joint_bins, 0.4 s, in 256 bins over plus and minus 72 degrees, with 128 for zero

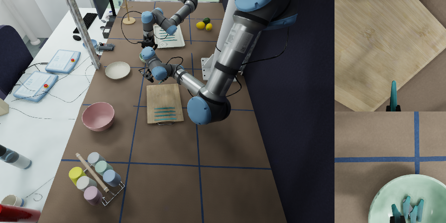R joints 39 -41 75 -86 116 -29, 554 -99 72, 0 -1 -100, 100 -1 0, 10. L joints -43 -116 -92 -108 -139 -110, 433 211 87, -25 -27 -93, 74 -67 0, 9. Camera 375 1115 994, 2 -57 -82, -100 -3 0

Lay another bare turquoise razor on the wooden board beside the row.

128 129 125 130 128 128 0 123 133 130 148 132 200 0
